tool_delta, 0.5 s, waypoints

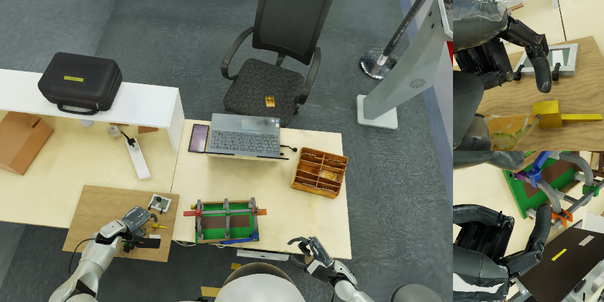R 234 1082 171, -95 30 9, -4 -39 92, 36, tips 26 106 127, 18 149 137, 2 107 74, -19 110 78, -39 109 74. L -291 1275 306, 26 96 -3, -34 6 -94, 26, tips 55 -113 114, 58 -145 129, 28 -105 68, 7 -114 72, -12 -119 68. Camera 1320, 1 89 46, 100 -1 0

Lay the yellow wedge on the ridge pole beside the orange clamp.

R500500500500500500504t500500500i500500500r500500500 L497500523500499500505i500500500r500500500l500500500
